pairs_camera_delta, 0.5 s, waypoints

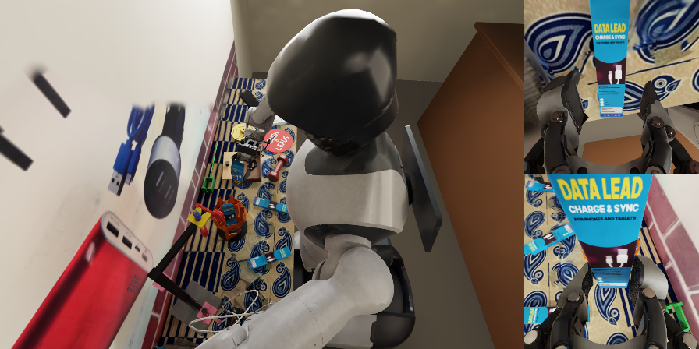R -88 10 985, -33 93 -15, -94 -32 10, 41. L 3 510 858, -15 52 84, 34 -77 54, 59. Camera 1055, 0 -57 -82

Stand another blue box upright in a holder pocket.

R: position x=-9 y=+29 z=-16 rotation rx=-4.7 ry=-5.2 rz=+3.8 grip=-41 | L: position x=+0 y=+0 z=+0 rotation rx=+0.0 ry=+0.1 rz=+0.0 grip=+1
